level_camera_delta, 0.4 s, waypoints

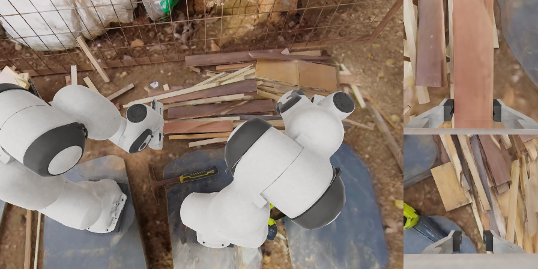R 418 918 244, 1 100 0, 29 0 96, 31. L -181 1011 264, 12 99 7, 0 7 -100, 49. Camera 1098, 0 97 23, 100 0 0

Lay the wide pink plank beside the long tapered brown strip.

R500500500500500500501 L489486489499497501457
